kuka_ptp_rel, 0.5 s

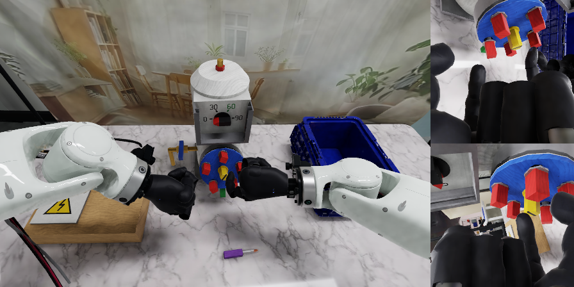R joints -42 -38 14 -87 -114 4 -44, 475 -74 170, 61 28 -74, 4 -94 -33, 29, tips -18 -137 198, -6 -170 192, -30 -138 95, -13 -136 83, 2 -128 80. L joints 19 -39 2 -101 132 -23 42, 444 71 174, 72 1 -69, -27 -92 -30, 28, tips -34 149 186, -23 175 182, -29 139 86, -18 136 76, 1 130 70. Camera 166 -11 624, 68 0 -73, 0 -100 0

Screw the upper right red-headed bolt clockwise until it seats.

R: PTP_REL {A1 0.15, A2 0.08, A3 -0.02, A4 0.48, A5 0.01, A6 0.05, A7 -0.36}
R: GRIP(33.3)
L: PTP_REL {A1 -0.43, A2 6.62, A3 0.49, A4 -1.48, A5 1.18, A6 3.91, A7 3.97}
L: GRIP(32.1)
